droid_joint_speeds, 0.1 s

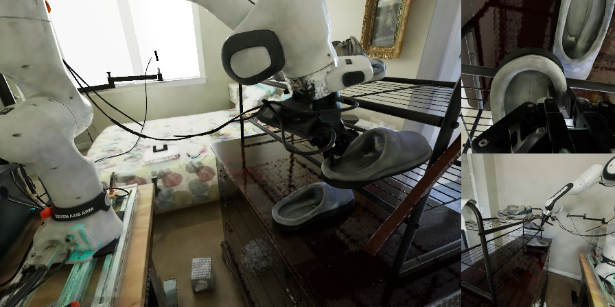R joints -8 4 -11 -128 23 152 -50, 589 -183 194, 38 7 -92, -23 97 -3, 15. Camera 279 -564 427, 19 89 -42, 97 -24 -7

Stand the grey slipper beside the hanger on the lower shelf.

[0.00, -0.01, 0.01, -0.02, 0.02, 0.03, 0.00, 0.63]
